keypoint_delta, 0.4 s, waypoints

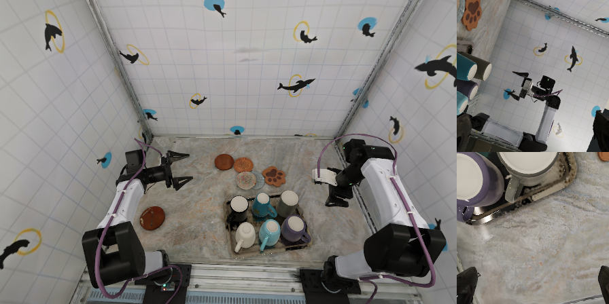R 366 662 368, -17 98 8, 27 -4 96, 96. L -160 590 441, 94 9 34, -4 -93 37, 96. Camera 864, -1 75 66, 100 1 0

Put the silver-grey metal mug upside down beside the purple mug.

R500498500496499493497501502 L500500500500495501500504498
